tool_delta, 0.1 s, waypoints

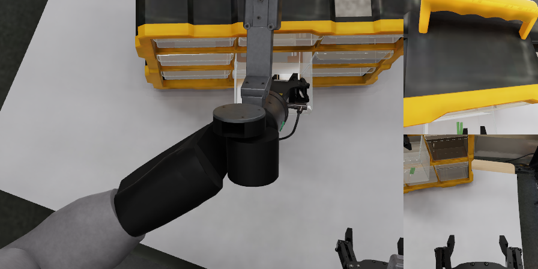R 256 955 -2, 15 60 79, 98 1 -19, 70. L 124 926 237, 29 83 48, 96 -27 -11, 20. Camera 1127, 0 99 17, 100 0 0

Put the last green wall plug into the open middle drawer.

L498457443496507506501
